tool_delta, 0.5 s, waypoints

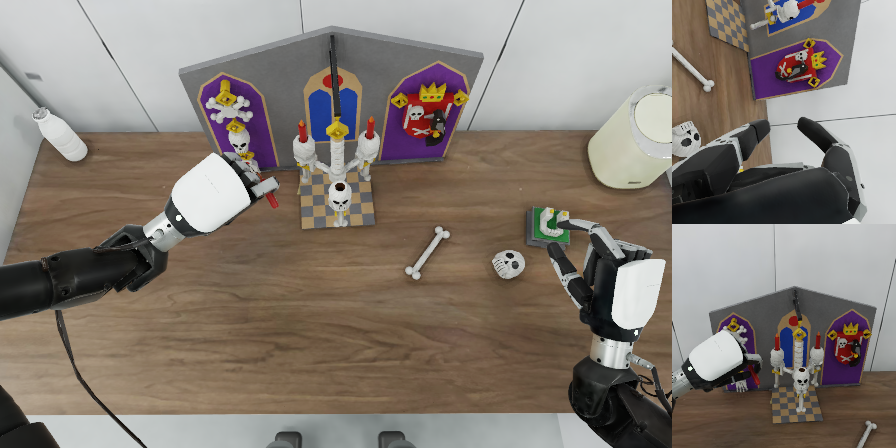R 319 600 249, -42 37 83, 10 -89 45, 26, tips -9 131 178, -6 178 172, -12 129 110, -34 125 105, -51 127 109. L -113 631 345, 43 77 46, 84 -53 10, 8, tips 50 143 167, 46 172 161, 41 131 105, 62 128 97, 78 128 96. Camera 849, 0 91 41, 100 0 0

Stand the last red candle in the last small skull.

R500500500500500500506i500499500m500500500 L485587491489529550492t500499500i500500500
